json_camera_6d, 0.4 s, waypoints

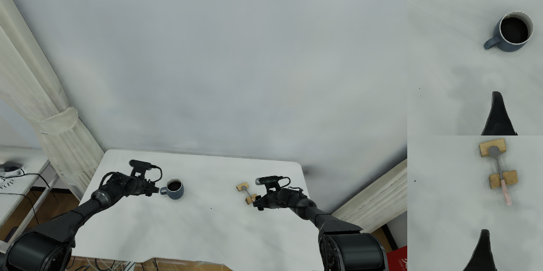R 252 273 862, -11 34 93, 97 -15 17, 62. L -229 208 836, 9 29 95, 97 18 -15, 45. Camera 1036, 0 -67 -74
{"right": {"position": [0.252, 0.273, 0.862], "rotation": [-0.197, -0.928, 0.317, 0.974, -0.148, 0.173], "gripper": 0.062}, "left": {"position": [-0.229, 0.208, 0.836], "rotation": [0.210, -0.942, 0.262, 0.973, 0.175, -0.149], "gripper": 0.045}}

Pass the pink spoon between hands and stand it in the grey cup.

{"right": {"position": [0.234, 0.242, 1.012], "rotation": [-0.396, -0.757, 0.520, 0.916, -0.290, 0.276], "gripper": 0.062}, "left": {"position": [-0.161, 0.170, 0.912], "rotation": [0.343, -0.864, 0.369, 0.933, 0.269, -0.238], "gripper": 0.045}}
